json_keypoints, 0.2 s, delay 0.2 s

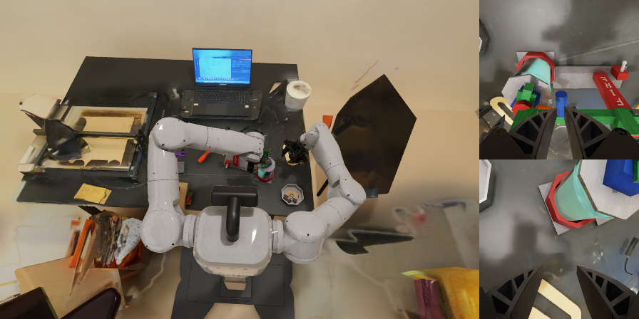R 501 -244 103, 4 38 -93, 55 76 33, 37. L 418 -69 202, 33 -7 -94, 21 98 0, 18. Camera -198 -22 1261, 50 2 -86, 5 -100 1
{"right": {"points": [496.8, -289.0, 214.1, 485.3, -265.9, 93.5, 517.1, -222.0, 112.5]}, "left": {"points": [377.8, -60.0, 315.2, 421.7, -50.1, 202.4, 413.6, -87.2, 202.3]}}

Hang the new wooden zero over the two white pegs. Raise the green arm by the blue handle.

{"right": {"points": [517.0, -288.0, 198.5, 521.6, -294.1, 75.4, 533.1, -239.4, 86.3]}, "left": {"points": [377.6, -60.0, 315.2, 421.5, -50.7, 202.4, 413.6, -86.8, 202.4]}}
